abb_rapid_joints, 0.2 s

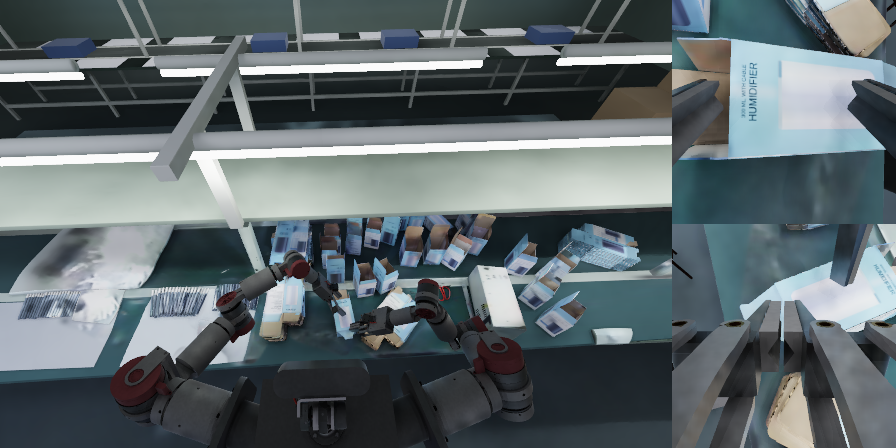R joints 137 -73 -105 -115 61 110 -6, 272 -92 141, 16 58 -80, 97 -26 0, 2. L joints 14 101 -29 -38 -85 72 22, 383 -54 91, -18 -52 -83, -95 -13 28, 82. Camera -96 -27 1210, 65 -1 -76, -3 -100 -1
T_ROB_R: MoveAbsJ [136.7,-73.1,-105.1,-115.3,61.2,109.8,-6.1], vmax, fine, tool0;
T_ROB_R: g_MoveTo 2.1;
T_ROB_L: MoveAbsJ [13.8,101.2,-28.9,-38.0,-84.9,72.0,21.8], vmax, fine, tool0;
T_ROB_L: g_MoveTo 82.3;

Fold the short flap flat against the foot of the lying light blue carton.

T_ROB_R: MoveAbsJ [136.7,-73.6,-105.9,-114.7,60.5,109.1,-6.3], vmax, fine, tool0;
T_ROB_R: g_MoveTo 0.7;
T_ROB_L: MoveAbsJ [14.0,101.5,-28.5,-37.3,-85.1,71.3,22.1], vmax, fine, tool0;
